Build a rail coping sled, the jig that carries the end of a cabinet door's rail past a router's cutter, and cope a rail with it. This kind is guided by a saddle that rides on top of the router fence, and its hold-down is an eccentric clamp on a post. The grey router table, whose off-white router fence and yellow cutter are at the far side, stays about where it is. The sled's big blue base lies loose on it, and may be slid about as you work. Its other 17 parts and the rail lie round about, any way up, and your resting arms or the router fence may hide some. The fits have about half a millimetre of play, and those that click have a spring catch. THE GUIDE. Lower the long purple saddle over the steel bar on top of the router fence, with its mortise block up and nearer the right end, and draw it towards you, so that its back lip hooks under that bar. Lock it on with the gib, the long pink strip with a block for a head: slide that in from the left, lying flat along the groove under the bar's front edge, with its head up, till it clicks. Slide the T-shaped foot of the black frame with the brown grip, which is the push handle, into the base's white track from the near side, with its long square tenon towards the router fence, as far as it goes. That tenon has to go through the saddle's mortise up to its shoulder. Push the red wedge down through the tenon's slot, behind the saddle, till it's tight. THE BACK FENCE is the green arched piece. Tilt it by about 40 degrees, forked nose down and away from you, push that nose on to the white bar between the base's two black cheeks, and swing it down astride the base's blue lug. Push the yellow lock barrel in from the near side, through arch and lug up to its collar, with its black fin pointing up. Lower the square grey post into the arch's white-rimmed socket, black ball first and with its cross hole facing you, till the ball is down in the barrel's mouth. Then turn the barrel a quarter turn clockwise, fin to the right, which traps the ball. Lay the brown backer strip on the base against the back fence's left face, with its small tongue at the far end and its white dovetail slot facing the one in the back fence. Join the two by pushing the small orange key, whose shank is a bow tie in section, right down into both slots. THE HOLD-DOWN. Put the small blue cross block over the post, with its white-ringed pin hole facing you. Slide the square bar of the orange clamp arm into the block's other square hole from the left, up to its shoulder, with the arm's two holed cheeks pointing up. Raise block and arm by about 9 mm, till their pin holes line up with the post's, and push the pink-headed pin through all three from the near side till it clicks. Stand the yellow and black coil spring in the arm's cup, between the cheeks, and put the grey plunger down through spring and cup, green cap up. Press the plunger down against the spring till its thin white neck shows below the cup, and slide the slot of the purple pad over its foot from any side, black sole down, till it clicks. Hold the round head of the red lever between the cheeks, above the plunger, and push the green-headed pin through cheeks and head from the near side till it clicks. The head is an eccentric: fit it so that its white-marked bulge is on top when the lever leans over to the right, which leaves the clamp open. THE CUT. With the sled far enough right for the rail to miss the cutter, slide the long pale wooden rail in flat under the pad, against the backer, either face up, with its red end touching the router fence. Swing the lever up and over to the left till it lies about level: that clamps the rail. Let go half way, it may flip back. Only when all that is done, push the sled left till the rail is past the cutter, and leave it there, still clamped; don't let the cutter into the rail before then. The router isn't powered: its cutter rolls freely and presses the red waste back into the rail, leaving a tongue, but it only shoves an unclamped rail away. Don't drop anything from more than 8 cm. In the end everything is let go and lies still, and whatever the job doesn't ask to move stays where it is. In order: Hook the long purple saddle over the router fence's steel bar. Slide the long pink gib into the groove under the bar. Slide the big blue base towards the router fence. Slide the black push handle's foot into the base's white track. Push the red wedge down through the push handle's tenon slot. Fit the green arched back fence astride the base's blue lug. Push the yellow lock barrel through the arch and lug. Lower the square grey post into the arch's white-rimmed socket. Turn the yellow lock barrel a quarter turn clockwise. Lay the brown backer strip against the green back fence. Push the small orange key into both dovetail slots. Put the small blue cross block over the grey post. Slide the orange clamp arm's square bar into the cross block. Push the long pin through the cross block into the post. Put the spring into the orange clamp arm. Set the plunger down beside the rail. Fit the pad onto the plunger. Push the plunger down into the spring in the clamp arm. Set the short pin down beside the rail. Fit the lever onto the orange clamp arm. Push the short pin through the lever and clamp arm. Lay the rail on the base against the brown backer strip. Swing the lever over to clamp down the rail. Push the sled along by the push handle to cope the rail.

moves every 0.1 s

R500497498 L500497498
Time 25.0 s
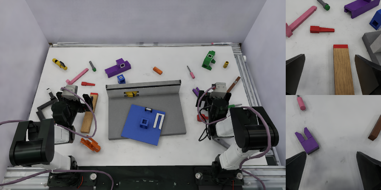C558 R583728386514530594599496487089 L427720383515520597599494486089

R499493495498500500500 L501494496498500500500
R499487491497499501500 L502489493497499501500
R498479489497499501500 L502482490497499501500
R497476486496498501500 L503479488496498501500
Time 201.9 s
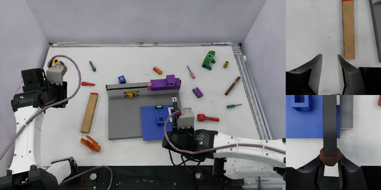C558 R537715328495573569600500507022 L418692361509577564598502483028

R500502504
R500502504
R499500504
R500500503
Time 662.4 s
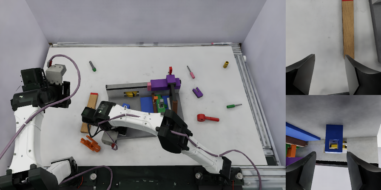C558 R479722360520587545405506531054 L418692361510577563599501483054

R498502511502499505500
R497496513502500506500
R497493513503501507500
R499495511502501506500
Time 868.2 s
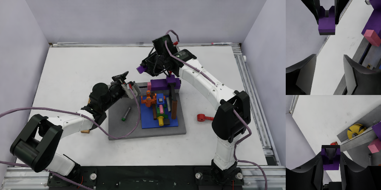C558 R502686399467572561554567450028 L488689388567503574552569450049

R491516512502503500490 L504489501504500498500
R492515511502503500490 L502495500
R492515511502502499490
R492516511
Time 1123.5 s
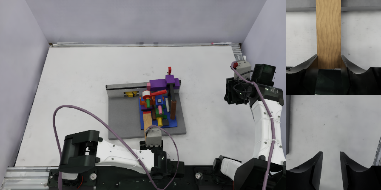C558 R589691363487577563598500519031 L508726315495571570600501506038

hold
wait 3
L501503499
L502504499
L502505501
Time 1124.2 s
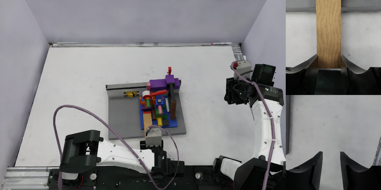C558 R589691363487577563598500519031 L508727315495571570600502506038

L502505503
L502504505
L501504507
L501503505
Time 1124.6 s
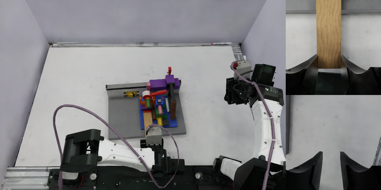C558 R589691363487577563598500519031 L508727317495571570600501506038

L501503506
L501502506
L501502506
L500502507
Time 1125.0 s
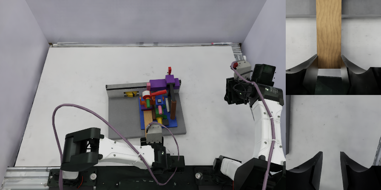C558 R589691363487577563598500519031 L508728319495571570600501506038

L500501507
L500501507
L500501508
L500500508
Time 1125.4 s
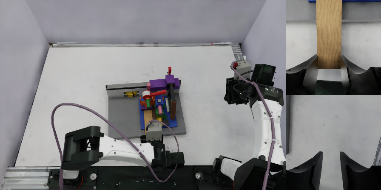C558 R589691363487577563598500519031 L508728322494571570600502506038

L500500508501500500490
L499500508
L498500509
L498500508
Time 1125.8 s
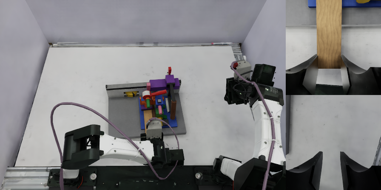C558 R589691363487577563598500519031 L508728324494571570600502506038

L498500509
L498501510
L498501509
L498501510
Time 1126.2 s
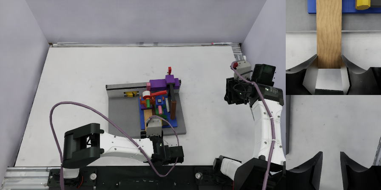C558 R589691363487577563598500519031 L508729326494570571600502507038

L498501510
L500500500
L500500500500500500490
hold
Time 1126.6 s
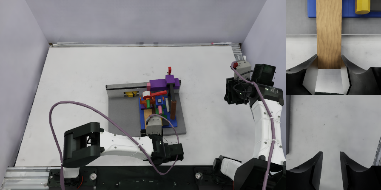C558 R589691363487577563598500519031 L508729328493570571600502507038

hold
L500500501
L500501503500500498490
L499500506
L499501509
L500500500500500500490
L500500500
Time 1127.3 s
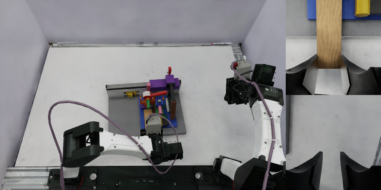C558 R589691363487577563598500519031 L508729329494570571600502507038

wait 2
L501499499500500499490
L501499499499499499490
L501499501
L500499502
L500499505
L500499508
L500500509
L498500511
L498500512
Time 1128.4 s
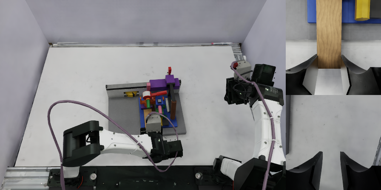C558 R589691363487577563598500519031 L508729331494570571600501508038

L498500510
L498500510
L498500510
L498500509
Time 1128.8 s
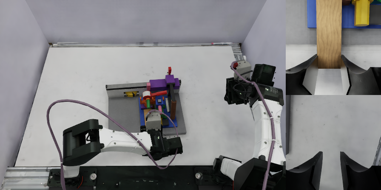C558 R589691363487577563598500519031 L508729333493570571600502508038

L498500511
L498500511
L498500510
L498500510
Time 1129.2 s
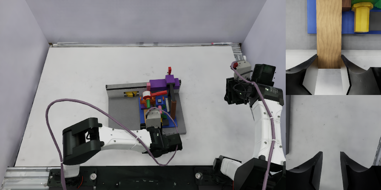C558 R589691363487577563598500519031 L508729335493570571600502508038

L498500511
L497500512
L498500510
L498501509
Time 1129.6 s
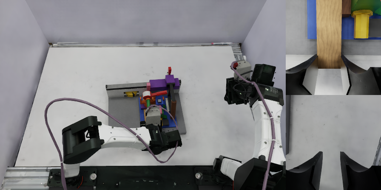C558 R589691363487577563598500519031 L508728338493570571600502508038

L498501507
L498501506
L498501505
L499501505
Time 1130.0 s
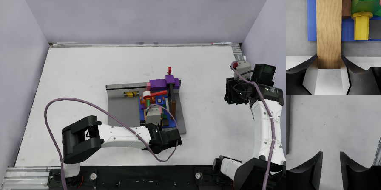C558 R589691363487577563598500519031 L507728338493570571600502507038

L499501504
L499501504
L499501504
L499501504
L499501504
L500500502499500498490
L501498501
L501498502
L500497503
L500497505
L500498506
L500498508
L501498509
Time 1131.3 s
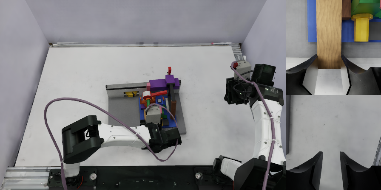C558 R589691363487577563598500519031 L507728339493570571600503507038

L501498509
L501498509
L501498508
L501498508
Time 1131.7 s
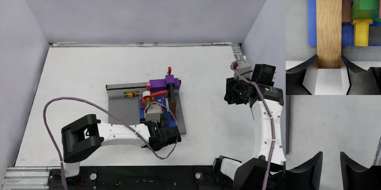C558 R589691363487577563598500519031 L507728341493570571600503507038

L501497508
L501497508
L501497507
L502497506
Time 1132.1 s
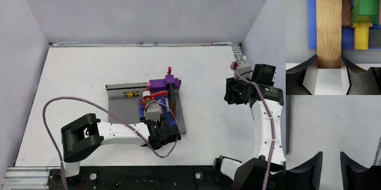C558 R589691363487577563598500519031 L507728342493570571600503507038

L502497504
L502497504
L502497504
L502497504
L502497504
L502497504
L502496504
L502494504
L502493505
L502492506
L502492506
L502493506
L502493506
L502492506
L502492506
L502492506
L502492506
L502492506
L502494504
L502495503
L501497502
L501498500
L501498500500500498537
L501498500500500498537
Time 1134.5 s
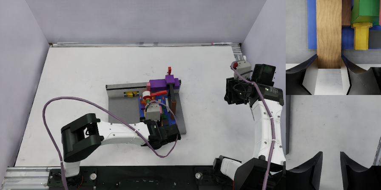C558 R589691363487577563598500519031 L507728342493570571600503507054

L501498501500500498535
L502498500500500498505
L503498499
L503498499
L503498499
L503498499
L503498499
L503498499
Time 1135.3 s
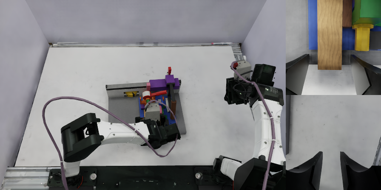C558 R589691363487577563598500519031 L507728342493570571600503508073

L502498499
L502490495
L502483492
L502476489
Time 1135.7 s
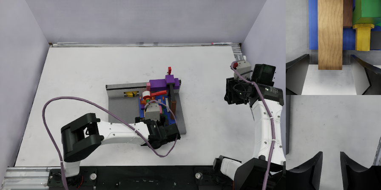C558 R589691363487577563598500519031 L506728342492570570600504508073

L503469487
L505466488500500497500
L504468488500500497500
L502474491
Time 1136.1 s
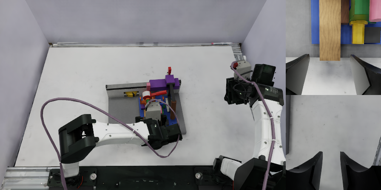C558 R589691363487577563598500519031 L507722340493571570600503507073

L500479492
L501483493
L502485494
L503486496501500497500
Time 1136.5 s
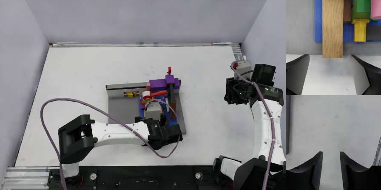C558 R589691363487577563598500519031 L506721339491571570600505508073

L504486496501500496500
L504486497501500496500
L504486497501500496500
L504487497501500497500
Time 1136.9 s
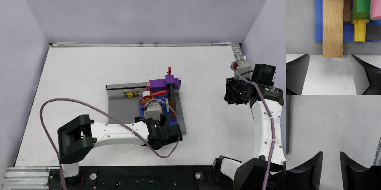C558 R589691363487577563598500519031 L506721339492571570600504508073

L504488497501500497500
L504488496501500497500
L504488497501500497500
L504488497501500497500
L504488497501500497500
L504488497501500497500
L504488497501500497500
L504488497501500497500
L503490498
L501494500
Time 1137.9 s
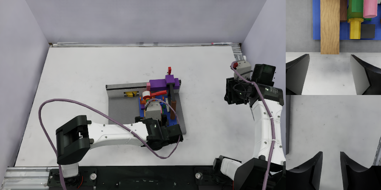C558 R589691363487577563598500519031 L507718338494571570600501508073

hold
hold
hold
R495495507502502500500 L490497503497499502500
R491491513503505499500 L480494505494499503500
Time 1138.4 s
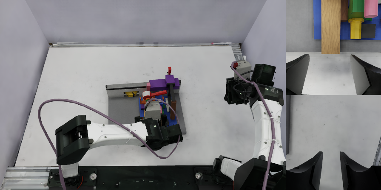C558 R589691363488577563598500519031 L507718338493571570600502508073

R483487522506508500506 L468491507490499503500
R479483529509511500506 L457489510488499503500
R482482531510513500505 L454493509487500505500
R482482531512515502500 L452499505486503506500
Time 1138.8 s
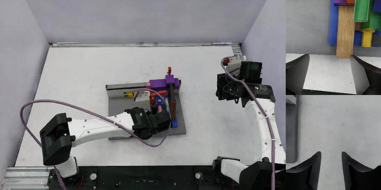C558 R581689368490574566599499515037 L497711342493576565599500512073

R481482530514517504500 L453503503485505507500
R477481531516517505500 L450504503485505506500
R484485524513514504500 L462505501487505505500
R484489520512514506500 L463503500489506503500
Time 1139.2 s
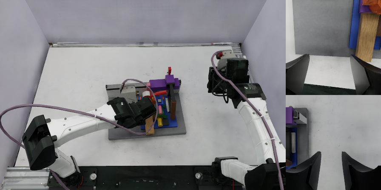C558 R572685375494566575600502507037 L484708345492582557599502512073

R484494517512514507500 L463504500489508503500
R478496516513514508500 L456504503488508502500
R481495513511511507500 L466503503490507501500
R483491511513512508500 L467502502492508500500
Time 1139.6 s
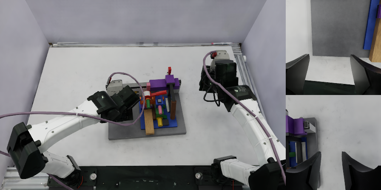C558 R565685378496560580600507500037 L472704348494585552600501510073

R484489511514512510500 L467503501492510500500
R479491509515512511500 L459503503492509500500
R483492508512510509500 L470502504494508499500
R483491507513510511500 L472502503495510499500
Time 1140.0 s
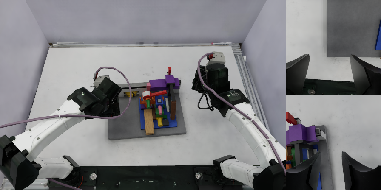C558 R558685379496553585599516495037 L460701350497586550600499508073

R483490506513511512500 L471504503495512499500
R479493504514511513500 L465504505496511499500
R475492501515510516500 L462500507499512498500
R476492501516511518500 L465498508500514498500
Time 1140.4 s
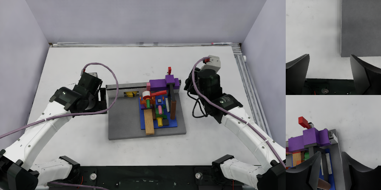C558 R550685379495545589596526492037 L448699352500587550600498504073

R482491501514511517500 L473501508500513498500
R481490499515511519500 L474501510502514498500
R479490497516511522500 L473501511503514498500
R485492497513510518500 L481502511503513498500
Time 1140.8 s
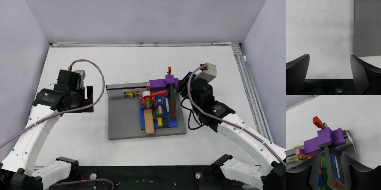C558 R542686377494535594591541491037 L435696353502586551600498500073

R485492494513509520500 L481499513506513498500
R486491493514510522500 L482498515507514499500
R483496488514509525500 L477497517508512499500
R481498484513508527500 L475496518509511500500
